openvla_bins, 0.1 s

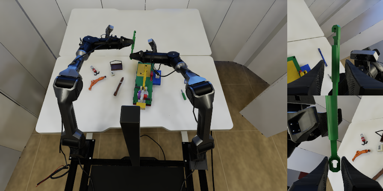R -57 -217 915, -95 -14 29, 28 6 96, 19. L -75 -290 911, 90 -17 41, 43 6 -90, 33. Camera 968, 2 -50 -87

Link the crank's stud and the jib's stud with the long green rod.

128 128 128 128 128 128 16 129 128 128 128 128 128 81
